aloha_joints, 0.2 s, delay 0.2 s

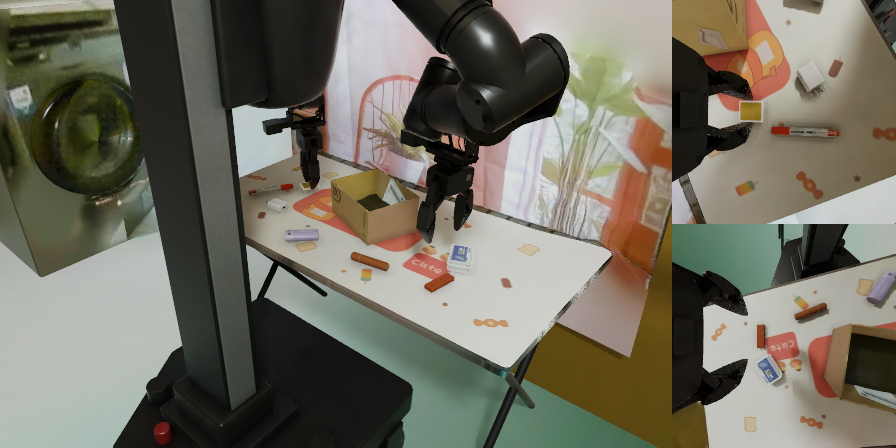R joints 16 -58 35 -133 36 63 62, 194 -298 117, 0 0 -100, 98 -20 0, 83. L joints -42 38 -70 -76 -98 -63 -27, 344 233 28, 0 1 -100, 47 89 1, 43. Camera -644 -723 672, 66 57 -50, 65 -76 0
[-0.737, 0.671, -1.225, -1.333, -1.715, -1.106, -0.463, 0.47, 0.273, -1.008, 0.610, -2.318, 0.633, 1.102, 1.079, 0.90]

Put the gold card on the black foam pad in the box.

[-0.689, 0.683, -1.079, -1.548, -1.304, -1.175, -0.956, 0.34, 0.273, -1.008, 0.610, -2.318, 0.633, 1.102, 1.079, 0.89]
